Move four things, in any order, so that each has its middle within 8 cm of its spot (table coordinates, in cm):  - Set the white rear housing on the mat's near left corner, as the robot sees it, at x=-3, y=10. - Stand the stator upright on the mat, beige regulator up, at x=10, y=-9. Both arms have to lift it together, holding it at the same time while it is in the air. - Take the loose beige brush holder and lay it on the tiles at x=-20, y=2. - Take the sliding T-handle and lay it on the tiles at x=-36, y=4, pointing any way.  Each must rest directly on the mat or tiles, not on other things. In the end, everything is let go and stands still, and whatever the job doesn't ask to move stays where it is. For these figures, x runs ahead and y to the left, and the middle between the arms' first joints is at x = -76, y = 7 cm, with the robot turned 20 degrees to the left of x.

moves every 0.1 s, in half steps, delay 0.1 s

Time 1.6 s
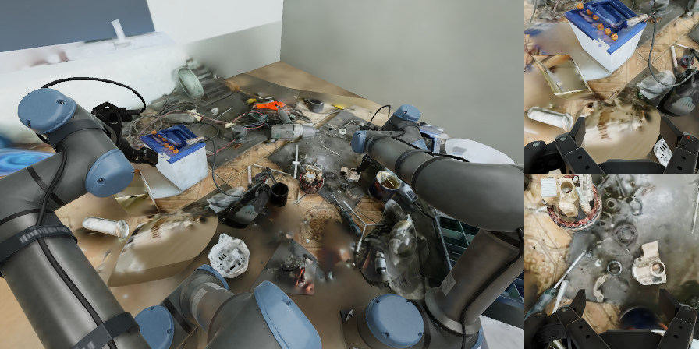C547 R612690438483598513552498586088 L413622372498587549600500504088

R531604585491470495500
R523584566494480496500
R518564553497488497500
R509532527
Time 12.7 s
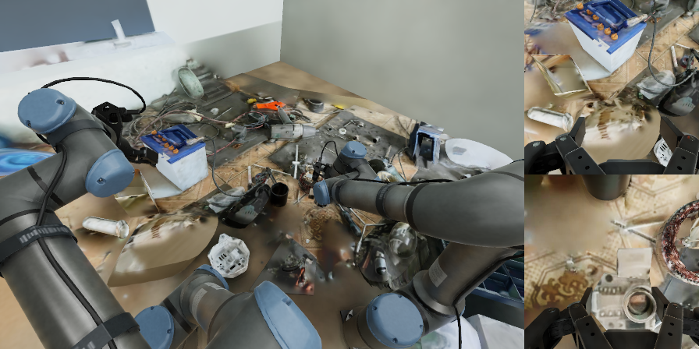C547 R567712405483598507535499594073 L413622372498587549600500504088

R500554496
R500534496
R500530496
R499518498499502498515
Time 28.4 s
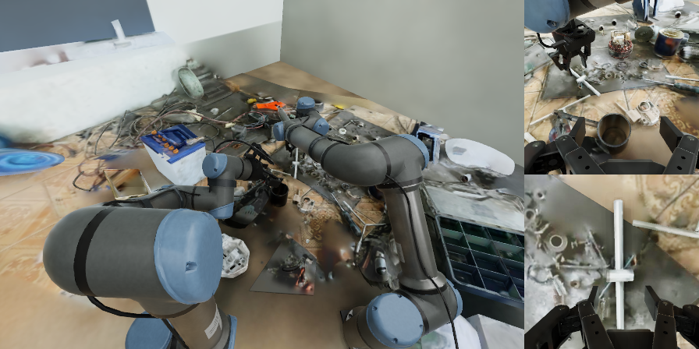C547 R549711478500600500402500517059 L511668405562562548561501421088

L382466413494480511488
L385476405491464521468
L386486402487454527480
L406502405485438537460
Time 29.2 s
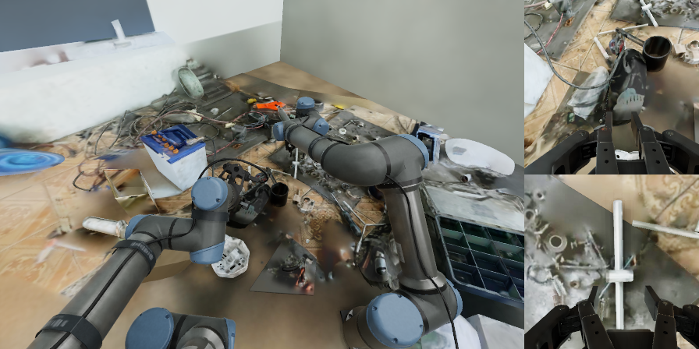C547 R549711478500600500401500517059 L477670373499583555593522469014

L486566478496482510486
L497538497
L499516498
hold
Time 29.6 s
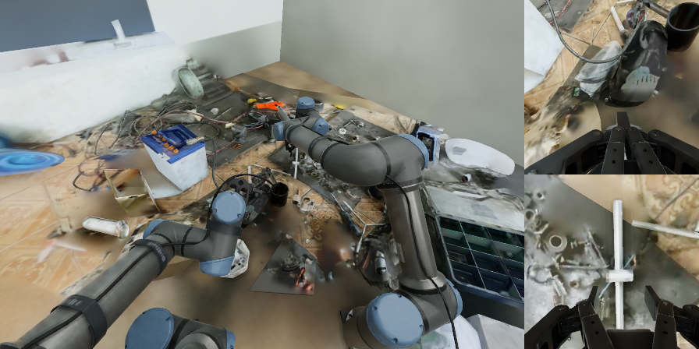C547 R549711478500600500401500517059 L475678370491584553594525476000

hold
R500516500
R499532498
R499546498
R498546496
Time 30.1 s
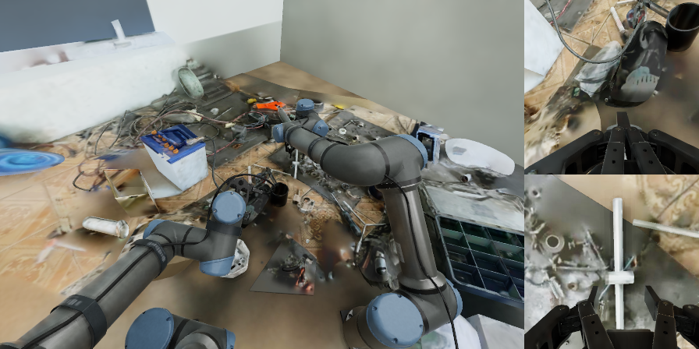C547 R549715478500600500401500517059 L475678370491584553594525476000

R499540498
R499532498
R500526500
R500524500
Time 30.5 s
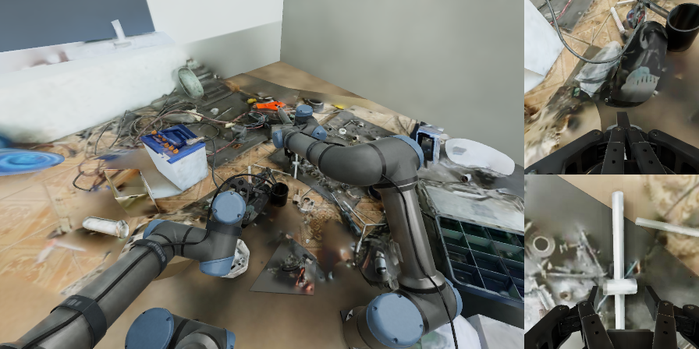C547 R549721478500600500401500517059 L475678370491584553594525476000

R502514499
R501506497
R501502497498500501460
R500502500500500500460
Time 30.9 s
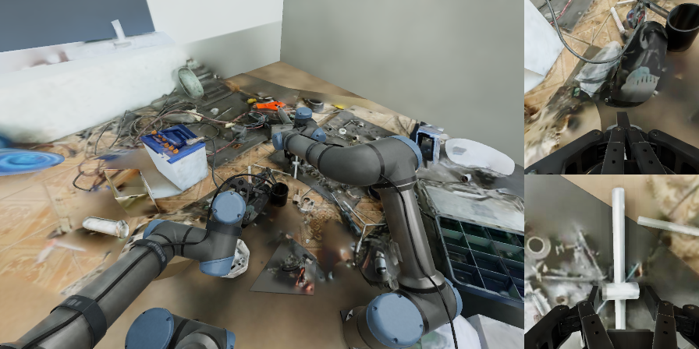C547 R549723478500600500401500517058 L475678370491584553594525476000

R500500500500500500460
R502502499500500500460
R501494497498500501460
R501484497498500501460
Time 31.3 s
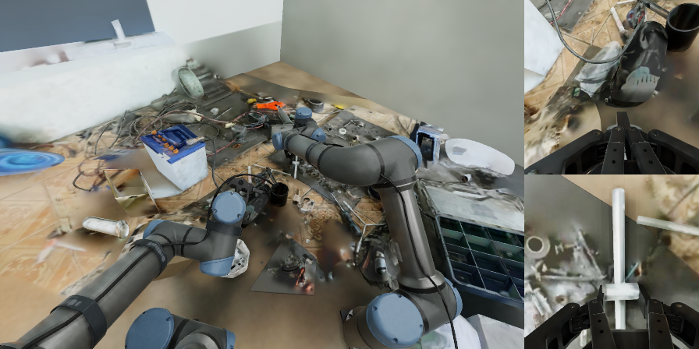C547 R549723478500600500401500517042 L475678370491584553594525476000

R502478499
R501472502
R501480502
R501486502
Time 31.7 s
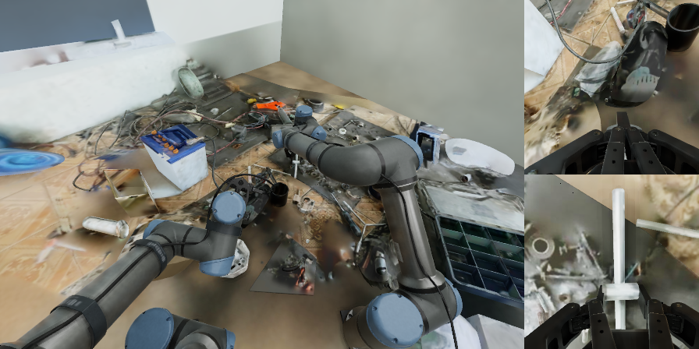C547 R549720477500600499401500517042 L475678370491584553594525476000

R501492502
R501492502
R501496502
hold
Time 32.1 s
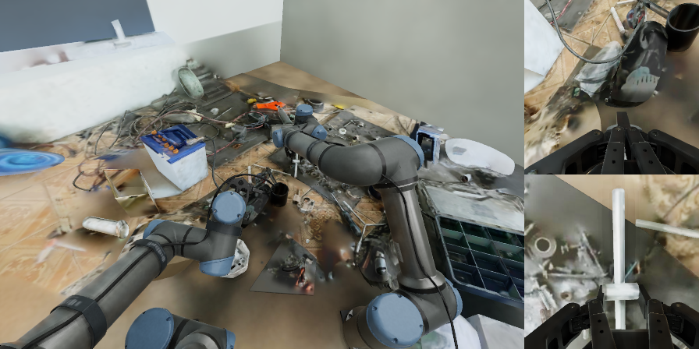C547 R549719478500600499401500517042 L475678370491584553594525476000

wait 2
R498484486
R499468470
R498442442
R495430426
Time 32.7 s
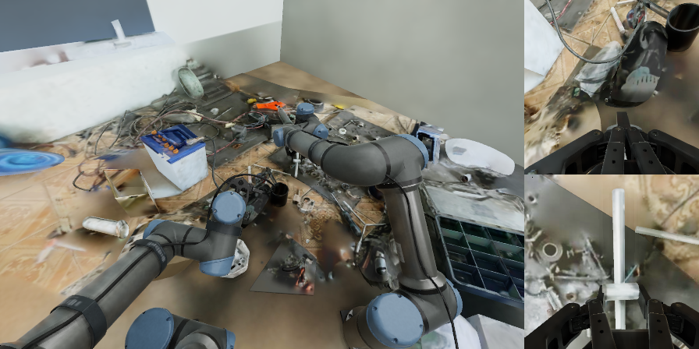C547 R549714473499600500402499517042 L475678370491584553594525476000

R495416405499506498490
R494412396499512498490
R491416389500528500490
R490422387500538500490
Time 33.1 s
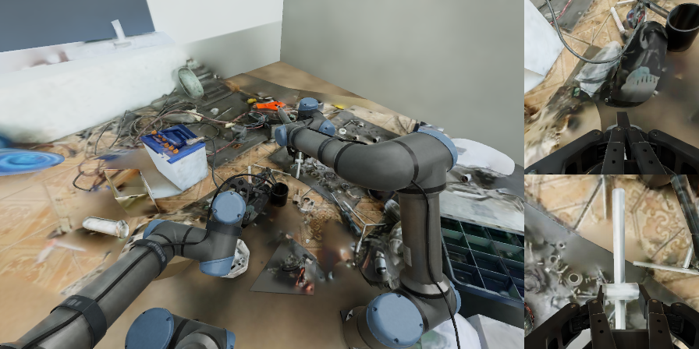C547 R548698455500600500403500525042 L475678370491584553594525476000

R487438384500560500490
R486448382500572500490
R484470394500584500490
R486480408500584500490
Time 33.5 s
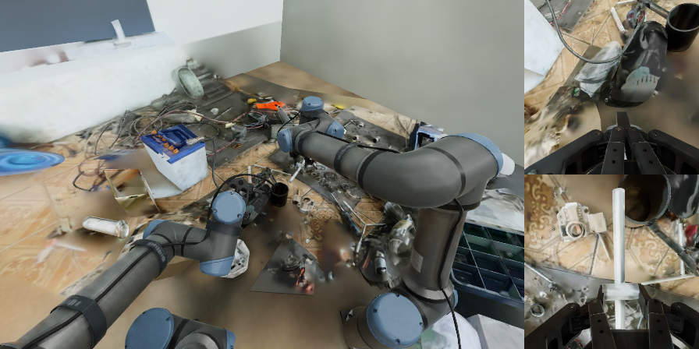C547 R546687434500600500423500563042 L475678370491584553594525476000

R489496420499586498490
R491502421500586500490
R492516417500586500490
R494522412500586500490
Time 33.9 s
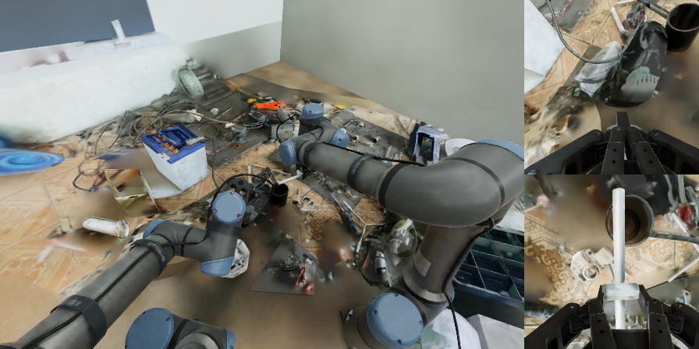C547 R544687419500600500468500595042 L475678370491584553594525476000

R495540398499578498490
R498554390500570500490
R497576389500546500490
R498586395500528500490
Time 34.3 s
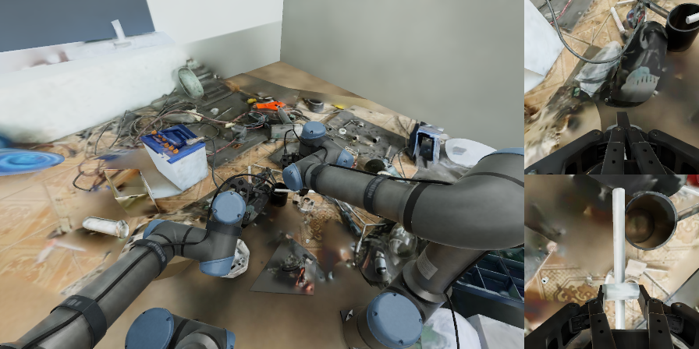C547 R544696400500600500513500599042 L475678370491584553594525476000

R497594398499510498490
R498594401
R499582418
R499570435
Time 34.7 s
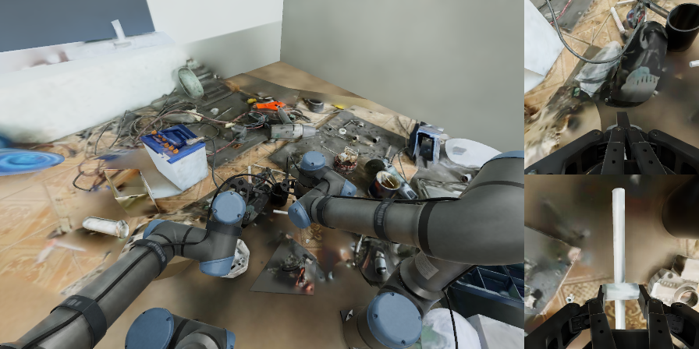C547 R543713382500600500517500598042 L475678370491584553594525476000

R499550466
R500542485
R501532497
R503528497
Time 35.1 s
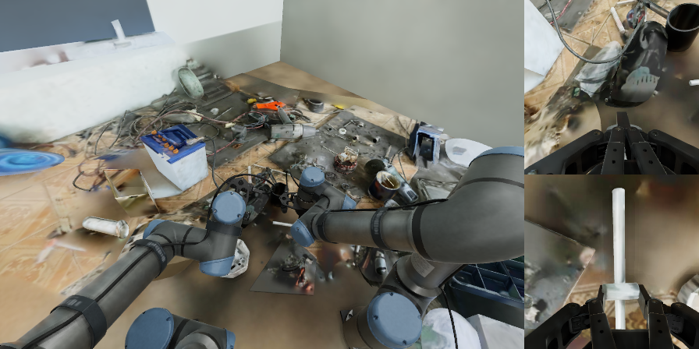C547 R543720378500600500517500598042 L475678370491584553594525476000

R503518497498500501517
R502510499498500501517
R501506497500500500517
R501504497499500498512
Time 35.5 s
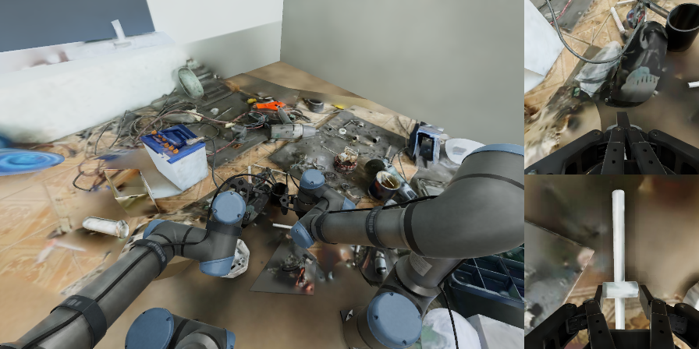C547 R543722378499600500517500598059 L475678370491584553594525476000

R501504497
hold
hold
hold
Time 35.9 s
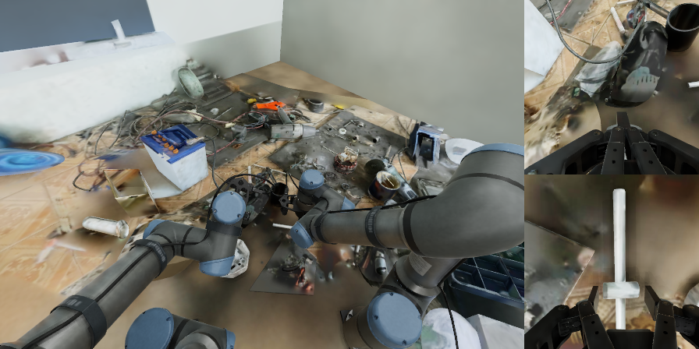C547 R543723378500600500517500598059 L475678370491584553594525476000

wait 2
R500482500 L497506482499496503500
R500462500 L494514464498494505500
R475436497500484504495 L490528433497488508500
R452428494497468508495 L489536416495484509500
R410444487491442515485 L486544393496480510500
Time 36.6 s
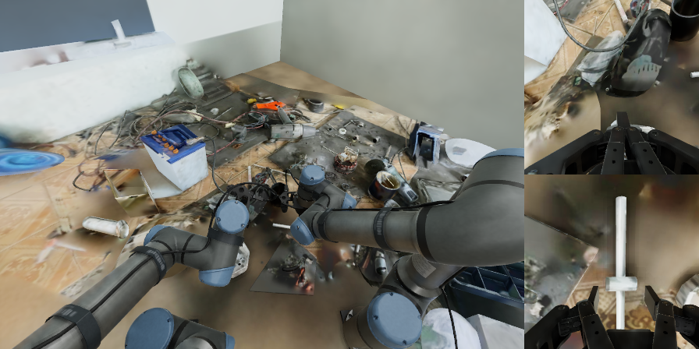C547 R540714377498600499509501600054 L474683360484585551594529482000

R387464484488426518489 L485548385495480513500
R370482478487416521479 L483552379495482513500
R370482478487414521489 L483554381494482511500
R370484478486416519480 L483556390497484508500
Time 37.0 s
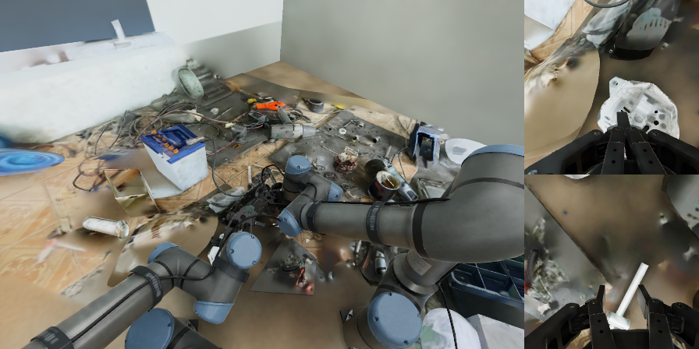C547 R518708373490599487459507591033 L471692338471585545593536492000

R371484480486414519490 L487556400497486508500
R372484479486416519479 L488548425498492505500
R374484478487414521489 L492540445499494503500
R383486479488422518482 L495522472
